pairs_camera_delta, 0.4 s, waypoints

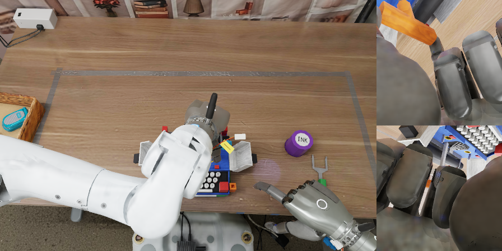R 185 185 624, -40 14 91, 29 96 -3, 77, tips -75 -120 231, -71 -213 232, -30 -138 134, -6 -138 134, 8 -149 123. L 57 47 650, -11 51 85, 3 -85 52, 57, tips -72 132 223, -73 204 224, -35 150 122, -17 156 123, 5 158 114. Camera 778, -1 -44 -90

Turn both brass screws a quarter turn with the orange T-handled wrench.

R: position x=+1 y=+0 z=+0 grip=+3 thumb thumb_x=+0 thumb_y=-1 thumb_z=+0 index index_x=+0 index_y=+1 index_z=+0 middle middle_x=+0 middle_y=+0 middle_z=+0 | L: position x=+0 y=+3 z=+5 rotation rx=-0.2 ry=+0.1 rz=-0.1 grip=-14 thumb thumb_x=+0 thumb_y=+0 thumb_z=+0 little little_x=+0 little_y=+0 little_z=+0
